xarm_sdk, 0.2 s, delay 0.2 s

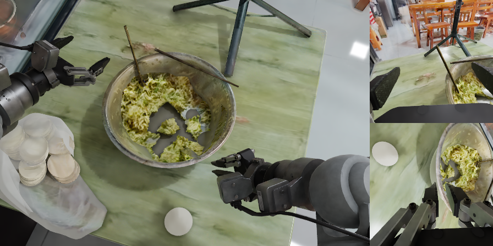R 424 -150 180, 16 63 -76, 60 55 59, 18. L 536 207 233, 95 -13 -29, -14 -99 0, 100. Camera 166 -211 864, 41 21 -89, 45 -89 0
right.set_servo_cartesian([423.6, -149.9, 180.1, 142.2, -16.9, 145.3])
right.set_gripper_position(149)
left.set_servo_cartesian([535.6, 206.6, 232.5, 179.4, -73.2, -7.4])
left.set_gripper_position(850)

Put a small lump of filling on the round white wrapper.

right.set_servo_cartesian([435.2, -132.7, 170.7, 143.7, -14.1, 150.8])
right.set_gripper_position(135)
